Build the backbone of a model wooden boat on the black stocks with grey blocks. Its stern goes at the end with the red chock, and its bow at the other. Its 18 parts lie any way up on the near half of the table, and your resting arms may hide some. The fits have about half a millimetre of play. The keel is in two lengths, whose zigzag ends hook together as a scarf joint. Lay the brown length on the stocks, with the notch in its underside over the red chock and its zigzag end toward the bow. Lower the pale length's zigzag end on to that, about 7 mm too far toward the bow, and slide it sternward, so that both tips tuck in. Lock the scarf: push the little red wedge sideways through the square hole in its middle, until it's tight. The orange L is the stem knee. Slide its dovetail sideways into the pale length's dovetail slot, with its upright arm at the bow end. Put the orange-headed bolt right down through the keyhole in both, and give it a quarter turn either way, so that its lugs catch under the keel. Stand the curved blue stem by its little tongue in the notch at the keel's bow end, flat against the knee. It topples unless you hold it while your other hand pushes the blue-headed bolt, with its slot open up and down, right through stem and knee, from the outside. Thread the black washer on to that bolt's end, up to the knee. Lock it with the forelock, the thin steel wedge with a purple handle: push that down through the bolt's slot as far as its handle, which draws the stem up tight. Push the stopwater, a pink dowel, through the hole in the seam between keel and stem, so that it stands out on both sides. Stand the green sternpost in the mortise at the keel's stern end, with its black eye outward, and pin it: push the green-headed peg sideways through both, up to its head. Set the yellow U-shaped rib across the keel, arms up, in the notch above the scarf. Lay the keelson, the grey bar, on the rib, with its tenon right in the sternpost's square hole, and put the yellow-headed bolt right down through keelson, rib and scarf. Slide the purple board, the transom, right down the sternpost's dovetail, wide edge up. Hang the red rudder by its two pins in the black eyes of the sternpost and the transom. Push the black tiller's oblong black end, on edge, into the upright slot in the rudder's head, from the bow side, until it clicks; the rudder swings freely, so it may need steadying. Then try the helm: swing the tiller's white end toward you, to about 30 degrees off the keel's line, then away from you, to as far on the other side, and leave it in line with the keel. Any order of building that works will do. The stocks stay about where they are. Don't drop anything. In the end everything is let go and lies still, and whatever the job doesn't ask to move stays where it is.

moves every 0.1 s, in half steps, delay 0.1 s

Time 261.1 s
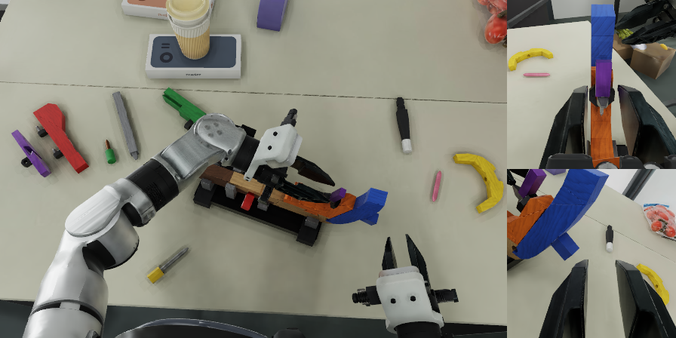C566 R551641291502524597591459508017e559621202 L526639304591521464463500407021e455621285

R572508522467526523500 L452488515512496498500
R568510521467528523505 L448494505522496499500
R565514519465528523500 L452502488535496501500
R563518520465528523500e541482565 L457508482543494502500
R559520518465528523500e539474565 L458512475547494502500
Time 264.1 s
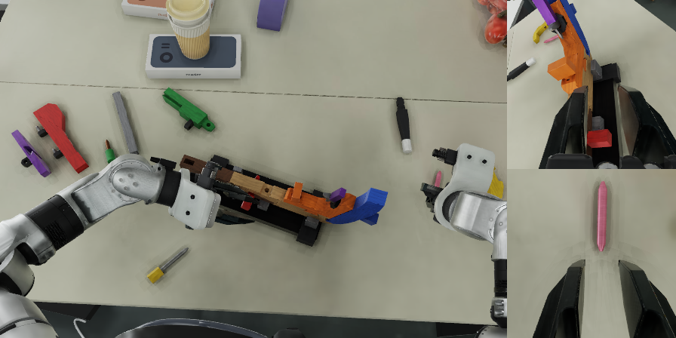C566 R575666312514588545595501468022e567619251 L502647299591539487468546417021e429619273

R506484511
R503488508
R501494504
hold
hold
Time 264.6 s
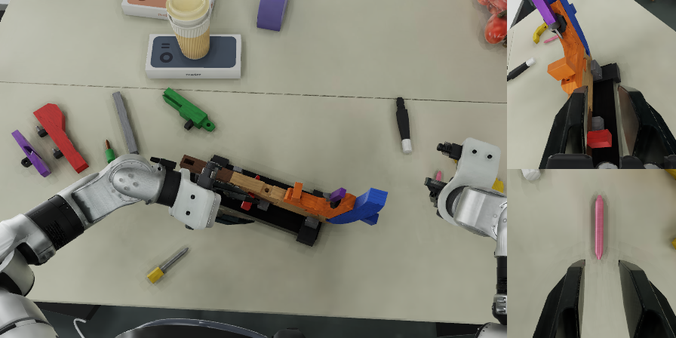C566 R576664313515587546594502467022e567619252 L502647299591539487468546417021e429619273

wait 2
R501512504
R503522508
R503524508
R503526504
R501522504
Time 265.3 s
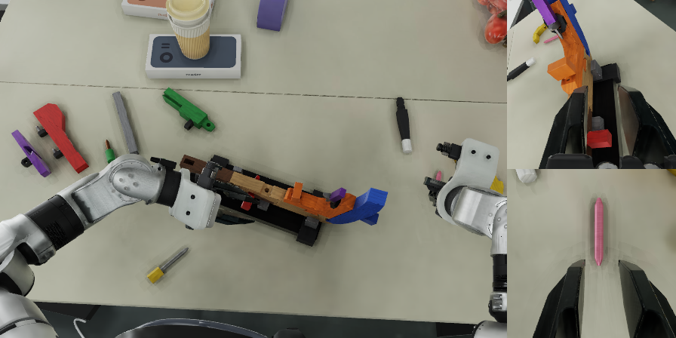C566 R576667314515587547594502466022e567619253 L502647299591539487468546417021e429619273

R501522504
R499520504
R501520504
R499520504
R500516502
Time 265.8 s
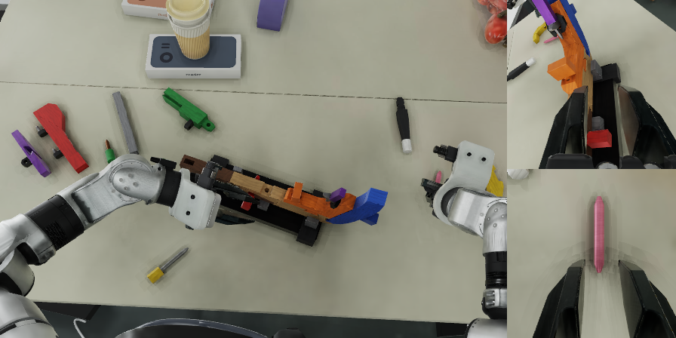C566 R577670315515587547594502466022e566620254 L502647299591539487468546417021e429619273

R498512502
R498508502
R496508501
R498506498
R498506500500498498477
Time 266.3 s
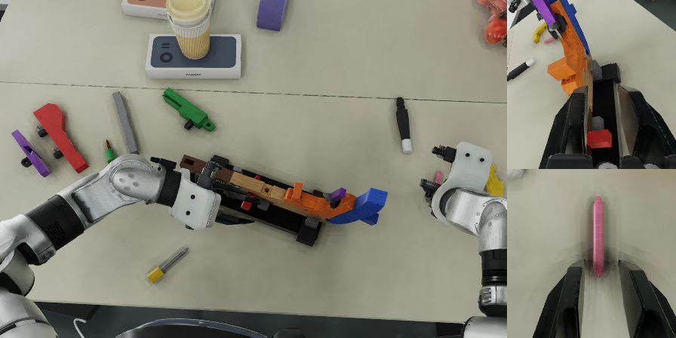C566 R577671316515587547594502466022e565620254 L502647299591539487468546417021e429619273

R498506498498498498477
R498506498498498498490
R495506497498498500493
R495506497498498500493
R496504499498498500493
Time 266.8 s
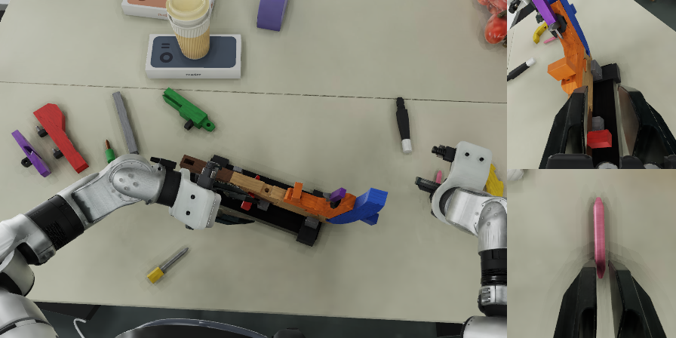C566 R577671316516587547594501466007e565620254 L502647299591539487468546417021e429619273

R497504496
R497504496
R497504496
R498504498
R498504498
R497504496
R498504498
R498502498
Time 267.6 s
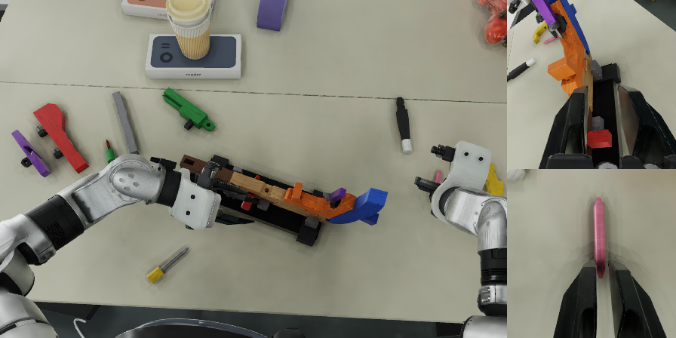C566 R577671316516587547594501466007e566620254 L502647299591539487468546417021e429619273

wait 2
R500488498 L500502500502502502500
R497474496 L500502500505504505500
R491462493501496510493 L500502502509506509500
R491454493504494516493 L498506500512508511500
R472462490508490525493 L498510498516514516495
R445478483511488533493 L500512500519518520495
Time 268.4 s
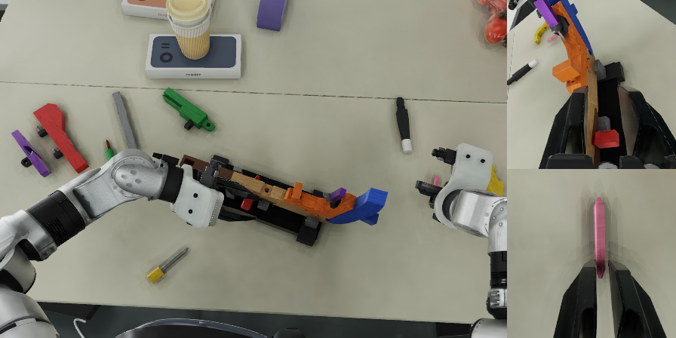C566 R574668312507590544595507471007e567619251 L502646300589543486464550421020e430618274

R432486473511488539493 L502512502523520523493
R430480473515490538493 L501514504523518523500
R445474481514492530493 L498514502519514522500
R445472479514494530493 L499514504519516522500
R446472471514496530493 L499514506521516521500
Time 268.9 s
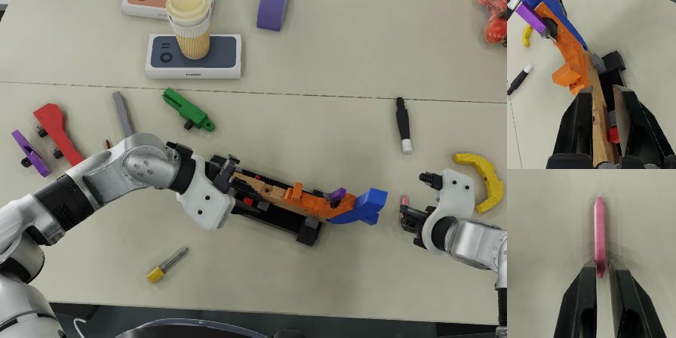C566 R559670303480587545592532478007e568623242 L503647301581556484448556435014e433616278

R450470473514498528493e493526452 L501512506521516519500
R448468473516498528493e487530453 L499514506521516519495
R448468471516500530493 L499512506521516521495
R453468468516502526493 L499512506521516521500
R448464471518504528493 L499512508521516521500
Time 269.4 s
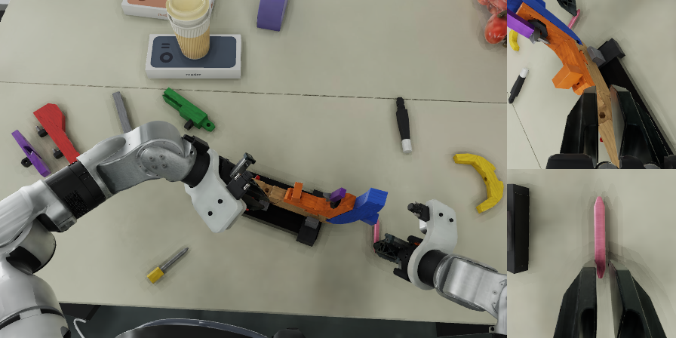C566 R547669291460578548582554481007e566629230 L505647302572568485435558451008e436613281

R444464471518506530493 L501512508521516521500
R446466471516506530493 L499512510521516521500
R446466471518506530493 L497512510523516521500
R443468467518508530493 L498512512523516523500
R450472471516510526493 L497510510523514521500
